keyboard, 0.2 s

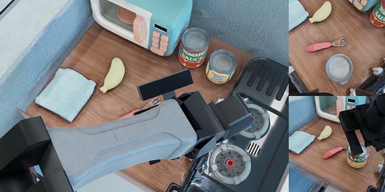R 54 735 223, -19 87 46, 93 1 36, 73. Camera 823, 0 91 41, 100 0 0

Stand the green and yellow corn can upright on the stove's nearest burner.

-
